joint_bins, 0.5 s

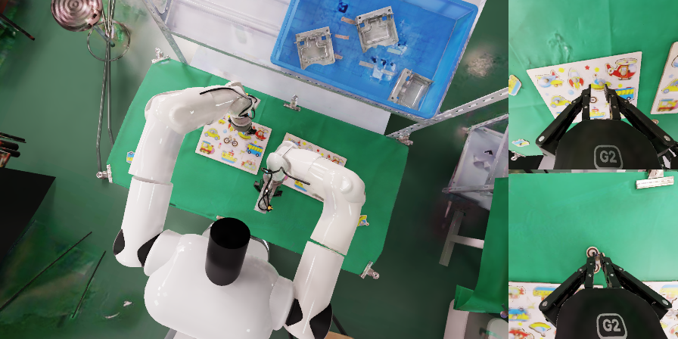R joints -62 91 62 77 -69 -66 -21, 225 -38 20, -28 -1 -96, -2 100 0, 11. L joints 52 -83 -46 -57 58 60 -121, 439 145 44, 1 0 -100, -11 -99 0, 30. Camera 205 -8 1233, 9 4 -100, 37 -93 -1

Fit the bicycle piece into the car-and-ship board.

140 118 130 141 134 129 152 0 124 151 131 125 128 129 132 80
